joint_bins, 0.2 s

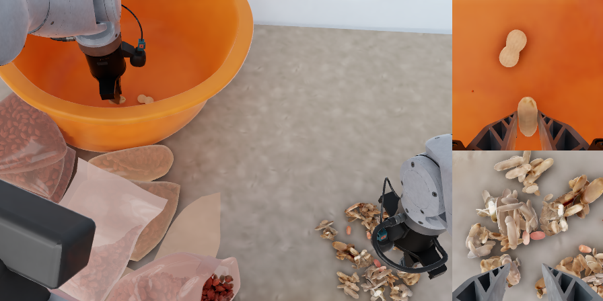R joints 5 -42 -43 -83 0 -13 51, 416 -289 48, 0 0 -100, 69 73 0, 26. L joints -2 -75 83 -41 -94 16 -50, 521 314 42, 0 0 -100, -87 -50 0, 16. Camera 1 -166 856, 51 23 -83, 41 -91 0

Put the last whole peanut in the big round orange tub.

128 128 128 128 128 128 128 82 134 127 127 134 128 128 127 40
